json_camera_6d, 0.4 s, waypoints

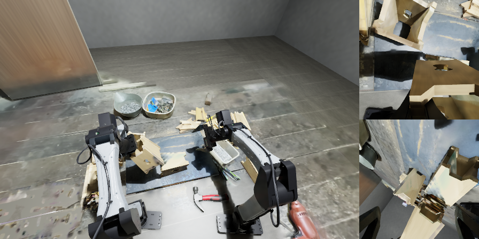R 88 108 794, -74 28 61, 22 96 -16, 88. L -211 132 683, 15 31 94, 91 -42 0, 12. Camera 862, 2 -67 -75
{"right": {"position": [0.088, 0.108, 0.794], "rotation": [0.629, -0.016, 0.777, 0.224, 0.961, -0.161], "gripper": 0.088}, "left": {"position": [-0.211, 0.132, 0.683], "rotation": [-0.391, -0.854, 0.342, 0.909, -0.417, -0.003], "gripper": 0.012}}

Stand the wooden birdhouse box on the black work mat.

{"right": {"position": [0.076, 0.140, 0.811], "rotation": [0.739, 0.114, 0.664, 0.226, 0.887, -0.403], "gripper": 0.096}, "left": {"position": [-0.251, 0.164, 0.689], "rotation": [-0.290, -0.898, 0.330, 0.955, -0.247, 0.166], "gripper": 0.000}}
